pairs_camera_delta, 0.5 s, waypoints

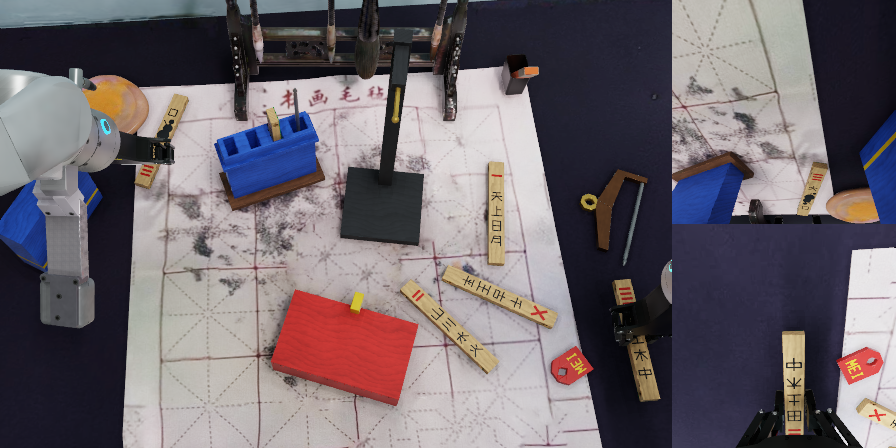R 316 116 800, 1 41 91, -100 7 -2, 18. L -204 -74 834, 13 -1 99, -99 -4 13, 28. Camera 808, 0 -41 -91

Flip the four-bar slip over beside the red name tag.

R: position x=+0 y=+0 z=+0 rotation rx=+0.0 ry=-0.1 rz=+0.0 grip=-18 | L: position x=-22 y=-12 z=+25 rotation rx=+6.1 ry=-0.1 rz=+11.9
